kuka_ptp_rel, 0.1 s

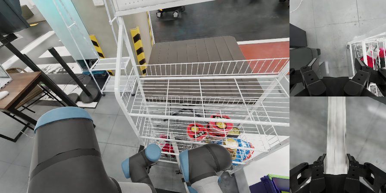R joints -156 6 91 -188 -90 181, 383 -30 117, 2 1 -100, -39 92 1, 40. L joints -231 -59 141 -161 -80 -136, 343 202 516, 2 24 -97, 99 -11 -1, 75. Camera 183 32 1400, 60 26 -75, 18 -97 -19

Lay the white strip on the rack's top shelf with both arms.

R: PTP_REL {A1 0.03, A2 -0.07, A3 0.12, A4 -0.06, A5 -0.06, A6 -3.23}
R: GRIP(0.3)
L: PTP_REL {A1 -0.31, A2 0.83, A3 -0.27, A4 -0.51, A5 -0.06, A6 -0.31}
